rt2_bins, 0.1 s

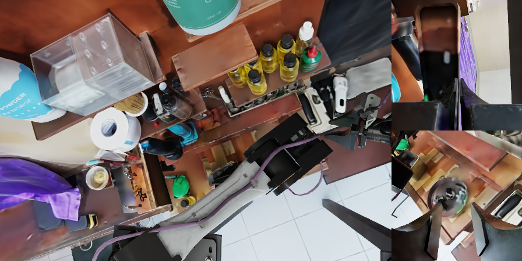R 282 -106 176, 23 95 -24, 90 -29 -32, 41. L 126 199 210, -28 87 -40, -95 -19 23, 3. Camera 147 20 1070, 14 28 -95, 4 -96 -27

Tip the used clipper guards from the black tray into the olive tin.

0 128 128 128 128 128 128 137 128 128 128 127 128 128 255
